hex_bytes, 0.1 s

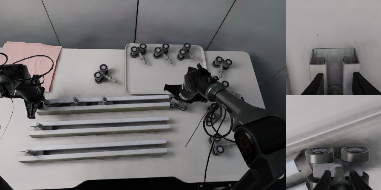R 222 771 349, 4 99 15, 96 0 -29, 18. L -325 789 315, 0 100 0, -9 0 100, 30. Camera 843, 8 90 42, 100 -9 0

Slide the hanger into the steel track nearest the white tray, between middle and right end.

7F97F27FC815811767DAD8008008008008007F0B27
